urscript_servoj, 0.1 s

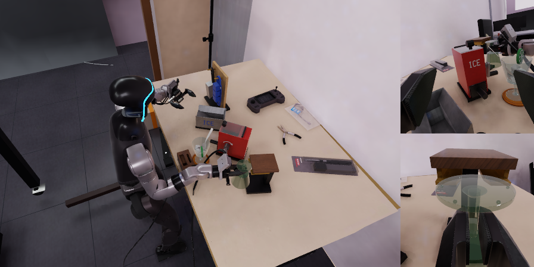R joints -18 -7 -7 -15 7 22 -18, 375 -224 123, 96 -30 -1, -30 -96 1, 11. L joints -22 70 -31 18 -82 -42 -67, 278 174 181, 42 -89 19, -87 -45 -19, 81. Camera 29 -636 965, 23 60 -77, 93 -36 0
servoj([-0.3123, -0.1140, -0.1172, -0.2657, 0.1227, 0.3851, -0.3166]) # right
rq_move(222) # right
servoj([-0.3812, 1.2136, -0.5458, 0.3111, -1.4326, -0.7393, -1.1729]) # left
rq_move(3) # left

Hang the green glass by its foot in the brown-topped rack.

servoj([-0.3398, -0.1257, -0.1317, -0.2224, 0.1283, 0.3685, -0.3051]) # right
rq_move(255) # right
rq_move(0) # left
